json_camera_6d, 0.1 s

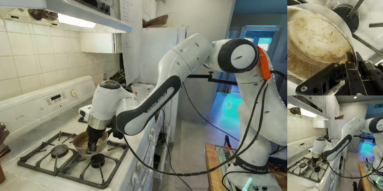R -242 245 621, -37 83 41, 25 52 -82, 4. Camera 520, 4 -94 -33
{"arm": {"position": [-0.242, 0.245, 0.621], "rotation": [0.892, 0.200, 0.405, 0.253, 0.520, -0.816], "gripper": 0.004}}

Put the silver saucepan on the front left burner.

{"arm": {"position": [-0.213, 0.245, 0.601], "rotation": [0.892, 0.235, 0.387, 0.211, 0.541, -0.814], "gripper": 0.000}}
